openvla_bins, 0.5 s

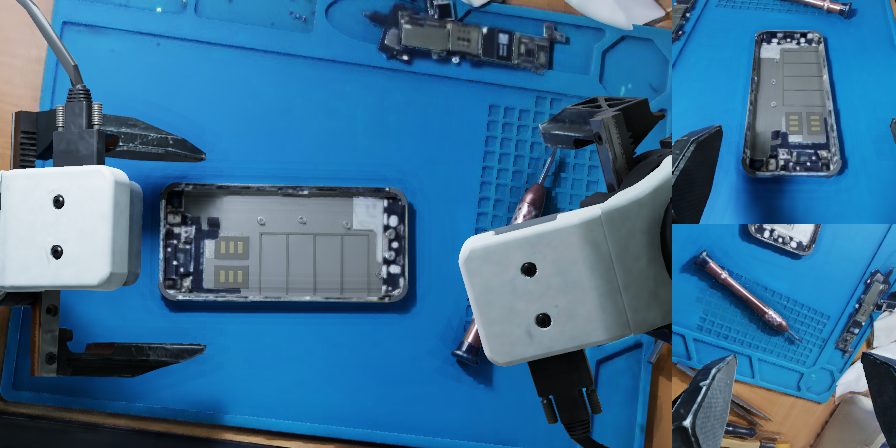R 104 -7 624, -32 -9 94, -28 -94 -19, 63. L -71 12 671, 81 7 58, -1 100 -10, 82. Camera 708, 12 -7 -99

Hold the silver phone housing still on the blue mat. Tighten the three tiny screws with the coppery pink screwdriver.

120 142 144 135 156 59 172 127 128 128 128 128 128 255
